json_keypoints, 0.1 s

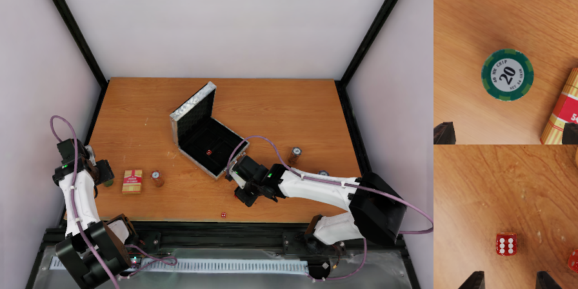R 163 -72 63, 21 30 -93, 80 -60 -1, 26. L 194 419 117, 36 19 -91, 48 -88 1, 58. Camera -175 4 934, 52 1 -85, 1 -100 -1
{"right": {"points": [137.7, -108.3, 174.0, 145.1, -58.1, 62.9, 181.7, -85.9, 62.3]}, "left": {"points": [150.1, 396.0, 226.8, 212.7, 384.8, 117.8, 175.0, 453.4, 117.2]}}

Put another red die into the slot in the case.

{"right": {"points": [130.5, -111.7, 177.1, 140.9, -59.0, 67.2, 178.1, -87.3, 67.2]}, "left": {"points": [150.2, 396.1, 226.8, 212.8, 384.6, 117.8, 174.9, 453.6, 117.2]}}
